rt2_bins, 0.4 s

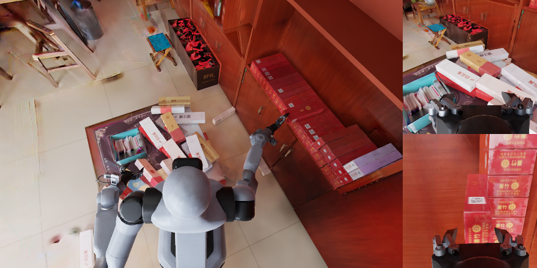R 647 -662 116, 64 -77 0, 0 0 -100, 71. L 298 322 130, 78 -24 -58, -28 -96 2, 90. Camera -168 -24 1360, 48 -3 -88, -2 -100 2

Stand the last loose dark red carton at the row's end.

0 130 124 128 128 128 128 163 128 128 128 128 128 128 0
